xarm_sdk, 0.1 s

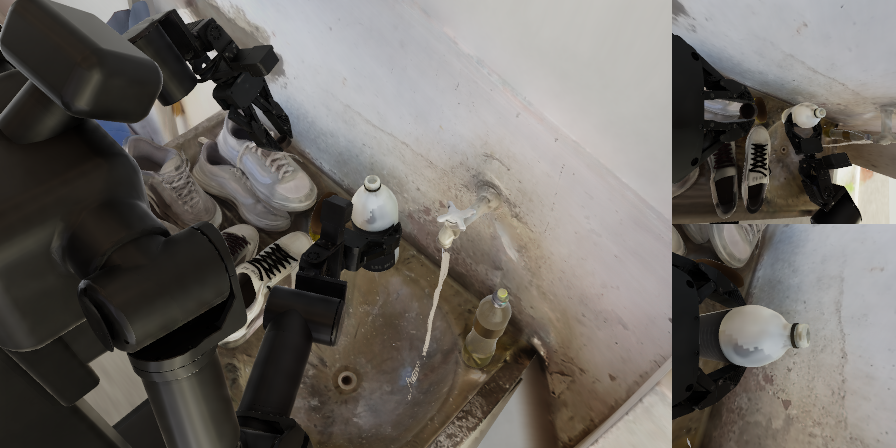R 486 -101 139, 91 21 -36, 26 -96 10, 93. L 406 99 265, 26 -46 -85, -94 -31 -12, 31. Camera -73 -573 1137, 39 42 -82, 73 -68 0
right.set_servo_cartesian([485.9, -101.1, 139.2, 163.6, -68.3, 30.5])
right.set_gripper_position(765)
left.set_servo_cartesian([405.6, 99.1, 264.7, -172.2, -30.6, -75.7])
left.set_gripper_position(254)

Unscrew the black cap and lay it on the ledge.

right.set_servo_cartesian([499.3, -109.1, 137.7, 171.8, -68.7, 22.9])
right.set_gripper_position(422)
left.set_servo_cartesian([406.5, 127.3, 253.6, -174.5, -32.1, -69.1])
left.set_gripper_position(0)
